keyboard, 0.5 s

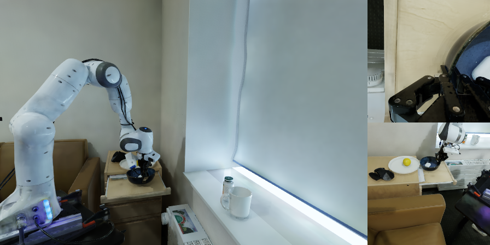R -242 510 1146, -10 96 25, -38 -27 89, 10. Camera 709, 0 13 99, 100 0 0

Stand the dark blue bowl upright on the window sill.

> d36 r65 s61 e8 x10
